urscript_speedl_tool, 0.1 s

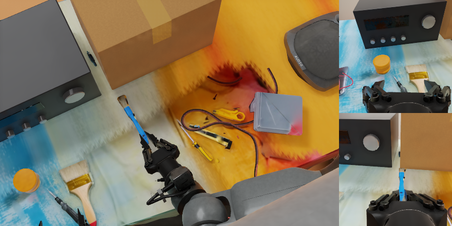R -67 1062 256, -48 52 71, 82 -1 57, 14. L -258 1021 49, -26 61 75, 95 2 31, 89. Camera 1120, 0 96 29, 100 0 0

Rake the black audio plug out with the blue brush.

speedl(in_tool([0.028, -0.028, 0.013, 0.00, -0.01, 0.03]), a=5) # right
rq_move(255) # right
speedl(in_tool([0.000, 0.000, 0.000, 0.00, 0.00, 0.00]), a=5) # left
rq_move(0) # left
